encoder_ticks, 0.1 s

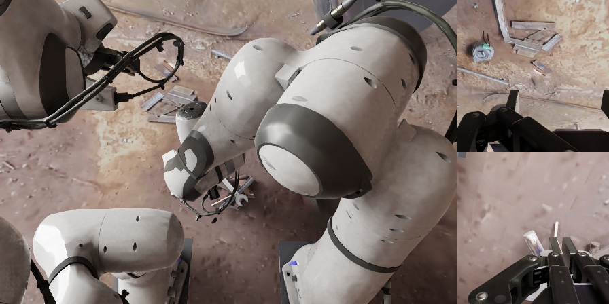R joints 49 11 4 -153 13 153 109, 207 72 63, -21 -8 -97, 92 32 -22, 10. L joints 2 -64 8 -161 3 125 7, 343 269 443, 47 -1 -88, 3 100 0, 89. Camera -114 -2 969, 45 3 -89, 3 -100 -2
2602,2173,2090,303,2198,3785,3294,10,2073,1320,2137,214,2084,3473,2126,89

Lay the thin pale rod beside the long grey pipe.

2605,2223,2104,295,2223,3856,3282,11,2073,1320,2137,214,2084,3473,2126,89
